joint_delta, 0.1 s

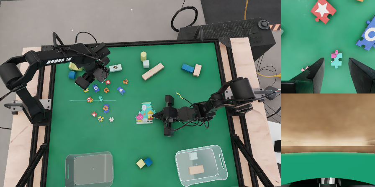R joints 11 116 21 69 15 8, -25 -74 10, 10 90 -43, -99 12 0, 0. L joints 36 106 65 -49 -1 75, 188 207 25, 1 1 -100, -77 63 -1, 31. Camera -204 -12 971, 29 0 -96, -5 -100 -1

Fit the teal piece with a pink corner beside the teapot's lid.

R499502497491499498500 L501500496505500502489
